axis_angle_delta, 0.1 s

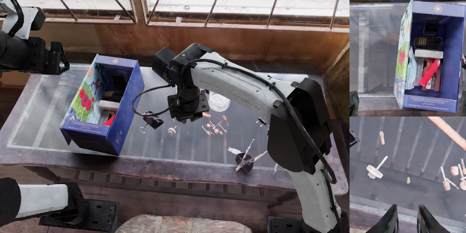R 277 28 96, 2 3 -100, 29 -96 -2, 21. L 270 353 318, 48 -1 -88, -1 -100 0, 98. Camera -77 1 728, 49 9 -87, 10 -99 -5

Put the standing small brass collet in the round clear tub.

right position: -0.7 0.0 -1.7; rotation: -0.76 0.62 0.18 2.1; gripper: 2.0
